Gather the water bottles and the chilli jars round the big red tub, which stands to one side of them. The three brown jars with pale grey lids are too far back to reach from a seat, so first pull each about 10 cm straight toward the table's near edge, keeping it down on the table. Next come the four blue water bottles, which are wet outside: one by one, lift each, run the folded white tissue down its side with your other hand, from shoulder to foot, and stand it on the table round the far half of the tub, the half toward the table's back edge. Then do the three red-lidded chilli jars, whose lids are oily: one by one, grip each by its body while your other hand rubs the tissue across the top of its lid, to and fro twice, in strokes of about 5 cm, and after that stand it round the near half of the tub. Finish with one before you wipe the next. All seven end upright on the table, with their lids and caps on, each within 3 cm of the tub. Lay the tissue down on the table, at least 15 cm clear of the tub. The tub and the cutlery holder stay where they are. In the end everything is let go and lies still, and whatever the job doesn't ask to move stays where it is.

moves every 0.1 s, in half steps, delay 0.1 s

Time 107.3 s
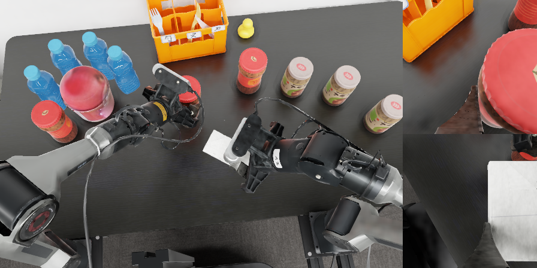C570 R517680299453585525546499589049 L487702339543572555580499440068

R447484517492454477490 L458476368511516491490
R437484516487440467490 L462476376511518491490
R440486511488444469490 L476476405511516491490
R448490505490456476490 L485476431509512490490
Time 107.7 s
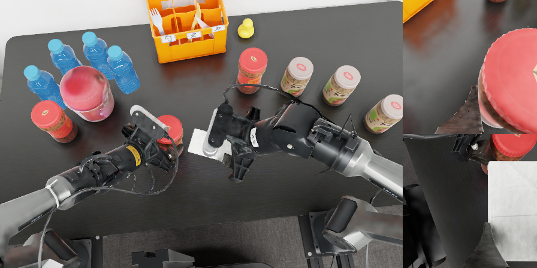C570 R508678302461591512524497597049 L477702315548571551575498433068

R469496499494476486490 L499476468509508490490
R485500495496488493490 L507476492509504492490
R496502493495494496490 L511478503508502494490
R500502494 L513476506508502494490
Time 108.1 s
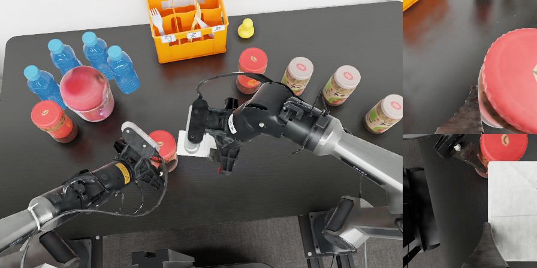C570 R504677304466594506511498599049 L475701308550570551572498431068

R499502496 L513478506508502494490
R497502495 L513478506506502493490
R497502495 L513480506506502493490
R497500497 L511484505506502495490
